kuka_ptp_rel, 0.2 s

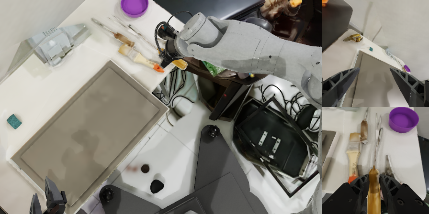R joints -23 -47 2 -77 86 44 -10, 551 -167 135, 40 22 -89, 48 -88 0, 23. L joints 140 -93 -118 -136 -55 28 -6, 308 311 233, 93 -1 -37, 23 -76 61, 74. Camera 163 42 1068, 24 -12 -96, -44 -90 0

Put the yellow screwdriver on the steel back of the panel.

R: PTP_REL {A1 0.83, A2 0.96, A3 0.76, A4 -1.69, A5 1.15, A6 1.52, A7 -0.87}
R: GRIP(0.0)
L: GRIP(73.5)
